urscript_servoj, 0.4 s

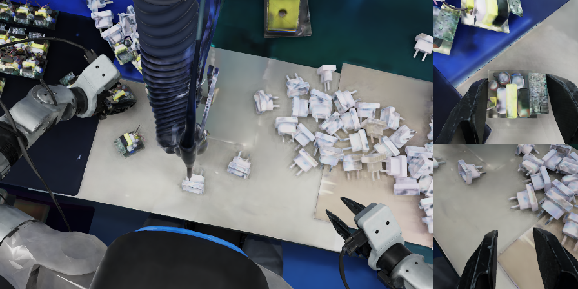R joints 45 -107 26 -18 56 -48 10, 162 -203 93, 54 60 -58, 74 -67 0, 28. L joints -41 79 -65 12 -65 9 -28, 308 231 17, 49 -45 -75, -63 -77 5, 47. Camera 100 -6 718, 20 4 -98, 21 -98 0
servoj([0.7876, -1.8612, 0.4518, -0.3114, 0.9731, -0.8306, 0.1764]) # right
rq_move(168) # right
servoj([-0.7098, 1.3864, -1.1308, 0.2165, -1.1291, 0.1624, -0.4938]) # left
rq_move(111) # left

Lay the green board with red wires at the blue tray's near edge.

rq_move(169) # right
servoj([-0.7184, 1.3828, -1.1289, 0.2209, -1.1225, 0.1699, -0.4803]) # left
rq_move(142) # left
